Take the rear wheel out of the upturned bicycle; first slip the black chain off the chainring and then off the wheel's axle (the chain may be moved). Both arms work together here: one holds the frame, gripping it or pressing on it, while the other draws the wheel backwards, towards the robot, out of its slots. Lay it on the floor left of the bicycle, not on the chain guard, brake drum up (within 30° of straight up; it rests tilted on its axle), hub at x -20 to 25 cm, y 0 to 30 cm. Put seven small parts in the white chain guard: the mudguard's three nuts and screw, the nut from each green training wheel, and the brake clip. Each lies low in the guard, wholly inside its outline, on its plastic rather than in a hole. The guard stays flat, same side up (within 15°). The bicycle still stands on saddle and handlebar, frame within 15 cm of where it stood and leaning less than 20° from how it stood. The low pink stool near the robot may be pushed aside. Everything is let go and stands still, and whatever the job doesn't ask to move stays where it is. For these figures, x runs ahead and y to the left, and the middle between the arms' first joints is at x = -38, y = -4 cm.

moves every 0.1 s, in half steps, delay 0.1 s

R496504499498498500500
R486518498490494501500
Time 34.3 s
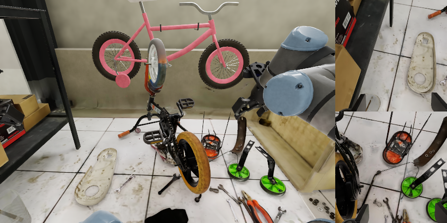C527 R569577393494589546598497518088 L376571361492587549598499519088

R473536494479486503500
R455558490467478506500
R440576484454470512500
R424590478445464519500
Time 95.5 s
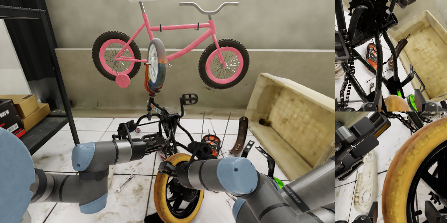C527 R495621366450563559578563499066 L494607392573534559561428466048

R496502499502500500500 L497492496
L497492496
L497492496
R498502500502502500500 L497492496
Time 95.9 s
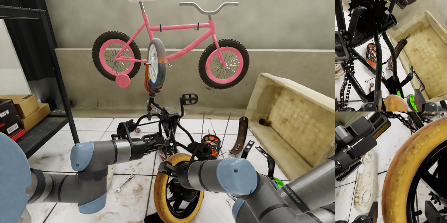C527 R495621366450563559578563499066 L494607391573534559561428466048

L497492494
L497494496
L497494496
L498496498
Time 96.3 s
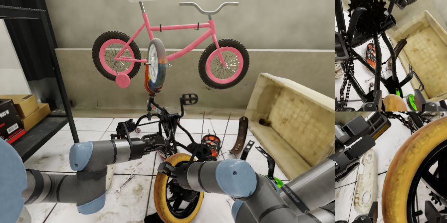C527 R495621366450563560578563499066 L494606390573534559561428466048

hold
hold
hold
L495496505
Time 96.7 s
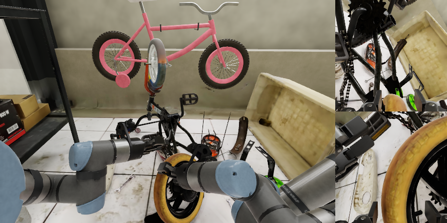C527 R495621366450563560578563499066 L494606390573534559561428466048

L485486520500496502500
L470470542500492502500
L450450570497484504500
L425428595497478506500
L400404616497472508500
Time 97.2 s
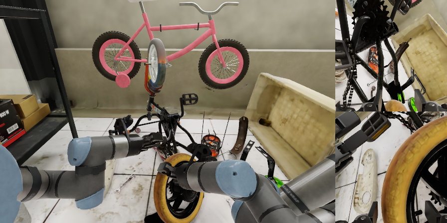C527 R495621366450563560578563499066 L490603395571535561563429469048

L376380631497466510500
L351354635497460510500
L329330631494456511500
L362362597497464510500
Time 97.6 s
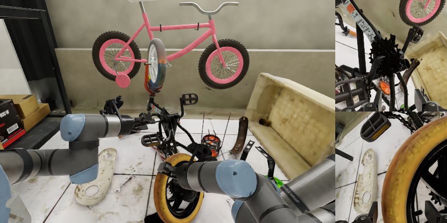C527 R495621366450563560578563499066 L477590410561539570569431479048

L347346585495462509500
L334328567495458509500
L309300553494452511500
L346336534495462509500
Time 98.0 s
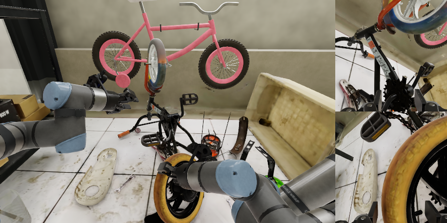C527 R495621366450563560578563499066 L458571421546543578574433492048

L337320513495460509500
L332308488493456509500
L367346482495466507500
L358328459495462509500
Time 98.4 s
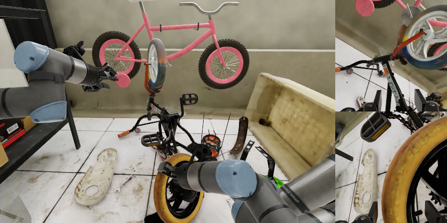C527 R495621366450563560578563499066 L438549424531546583577437507048

L355320434493458509500
L351304407492454511500
L384344418493464509500
L392344399493462509500
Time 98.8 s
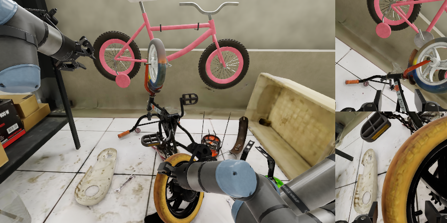C527 R495621366450563560578563499066 L420528418514550586577440522048

L403350382493464507500
L409350365493462509500
L421356354493462507500
L434372356493464507500
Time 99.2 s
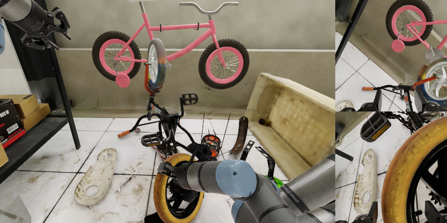C527 R495621366450563560578563499066 L408510405499553585574444536048

L451392366493468507500
L465416386495474505500
L477440416496482503500
L487462446498488502500
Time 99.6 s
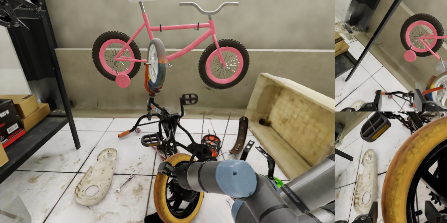C527 R495621366450563560578563499066 L401496389486555583570447547048

L492478469500494502500
L496488483
L499492492
L499496496
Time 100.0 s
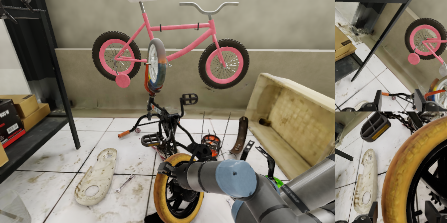C527 R495621366450563560578563499066 L400493384483555582569447550048

L500496498
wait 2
R493506505
R490512511
R486518516
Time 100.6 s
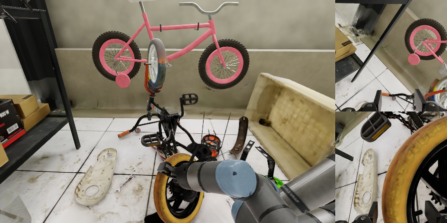C527 R494621366450563560578563499066 L400493384483555582569448550048

R487520519
R487520519
R487520519
R488518517
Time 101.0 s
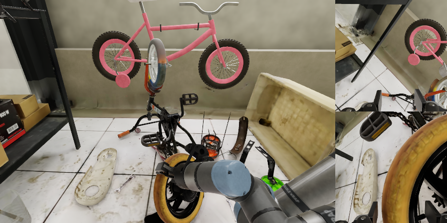C527 R493623368450563560578563499066 L400492384483555582569448550048

R490518515
R490516515
R492514513
R492512513
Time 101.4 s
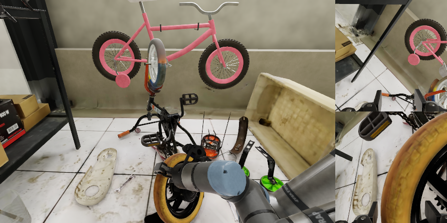C527 R491625369450563560578563499066 L400492384483555582569448550048

R495510509
R497510510
R497508508
R497508508
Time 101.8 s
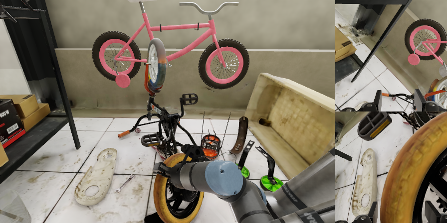C527 R490626371450563560578563499066 L400492384483555582569448550048

R497508508
R497508508
R497508506
R497508506
